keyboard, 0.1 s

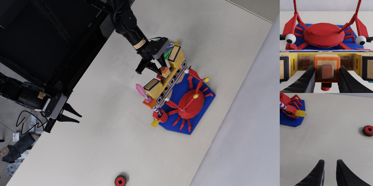R -232 737 66, 72 60 -34, -41 -3 -91, 15. L 84 749 260, 60 64 -48, -59 -5 -81, 31. Camera 964, 0 98 21, 100 0 0

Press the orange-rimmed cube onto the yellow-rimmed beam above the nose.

L> d1 f1 x31
